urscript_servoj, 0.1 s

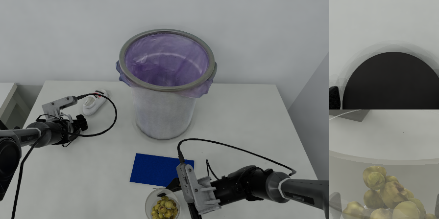R joints 26 96 -31 -90 -59 27, 154 1 87, -17 87 -47, 97 23 9, 80. L joints -2 111 -56 87 16 -109, 442 349 27, 56 29 -78, 47 -88 1, 93. Camera -8 16 690, 63 -1 -77, 0 -100 2
servoj([0.4575, 1.6700, -0.5382, -1.5647, -1.0244, 0.4776]) # right
rq_move(37) # right
servoj([-0.0329, 1.9401, -0.9837, 1.5148, 0.2871, -1.8968]) # left
rq_move(3) # left

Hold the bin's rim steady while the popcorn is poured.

servoj([0.4251, 1.5810, -0.5734, -1.5812, -1.0061, 0.5476]) # right
rq_move(149) # right
servoj([-0.0538, 1.8576, -1.0012, 1.2013, 0.3219, -1.5827]) # left
rq_move(0) # left
